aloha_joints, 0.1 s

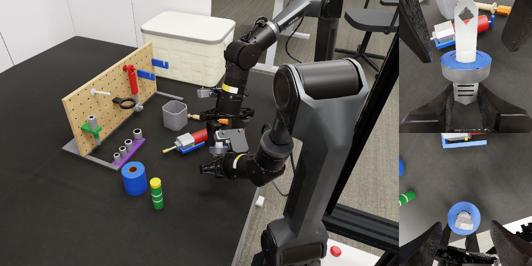R joints 57 107 -76 8 51 87, 215 42 125, 5 29 -96, -60 -76 -26, 67. L joints -54 94 -14 -20 -35 19, 207 77 61, 56 -49 -66, -75 -64 -16, 30. Camera 50 620 639, 29 -71 -64, -93 -38 1
[-0.946, 1.638, -0.244, -0.347, -0.605, 0.337, 0.30, 0.991, 1.863, -1.334, 0.144, 0.883, 1.525, 0.67]

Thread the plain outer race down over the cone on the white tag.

[-0.946, 1.638, -0.244, -0.347, -0.605, 0.337, 0.00, 0.972, 1.803, -1.341, 0.158, 0.927, 1.483, 0.68]
